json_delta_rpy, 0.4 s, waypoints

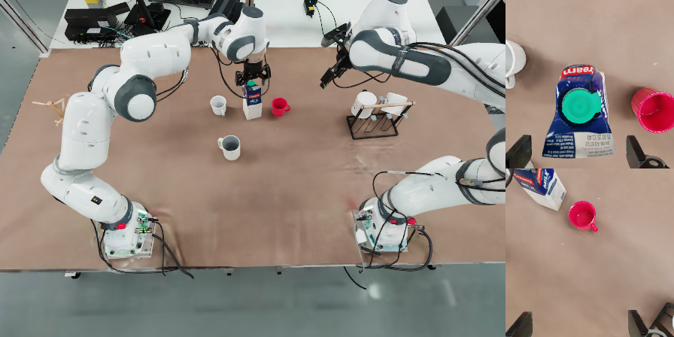R 422 -285 352, 10 19 -98, 66 -75 -8, 85. L 525 -2 204, -2 -2 -100, 30 -96 1, 85. Camera -280 28 1127, 41 -2 -91, -2 -100 1

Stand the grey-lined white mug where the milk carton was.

{"right": {"position": {"x": 0.9, "y": 1.0, "z": -0.7}, "rotation": {"roll": 0.1, "pitch": 0.1, "yaw": -0.2}}, "left": {"position": {"x": -44.0, "y": 16.7, "z": 41.1}, "rotation": {"roll": 1.1, "pitch": -0.9, "yaw": -14.0}, "grip": 1.00}}
